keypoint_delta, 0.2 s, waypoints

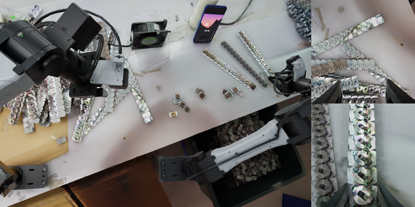R 594 731 280, -38 75 54, 83 2 55, 30. L -48 548 161, 44 90 -1, -2 -1 -100, 46. Camera 756, 15 97 21, 99 -16 0

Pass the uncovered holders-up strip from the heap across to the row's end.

R501511509529501519479499486 L500500500500500505500500496
